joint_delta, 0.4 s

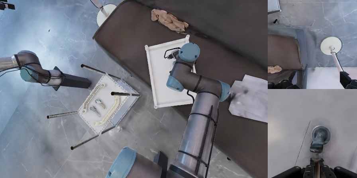R joints 107 -39 69 -115 -87 -230, 669 -209 69, -9 2 -100, 92 -39 -9, 11. L joints 73 -126 111 -102 -82 -16, 372 637 522, 47 0 -88, -2 100 -1, 87. Camera 515 -282 875, -15 28 -95, 62 -72 -31

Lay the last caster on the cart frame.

R552395568488488487489 L500500500500500500501
